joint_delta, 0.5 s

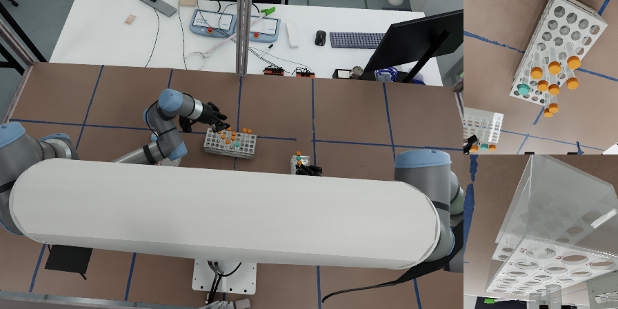R joints 13 -95 103 -15 53 222, 398 -301 106, 74 39 -54, -46 89 0, 15. L joints -43 -127 -100 -128 -119 -190, 509 44 276, 22 -60 -77, 94 33 1, 36. Camera -151 -27 1394, 42 3 -91, 7 -100 0

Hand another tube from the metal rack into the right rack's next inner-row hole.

R503506493492508503485 L575569481337717362501
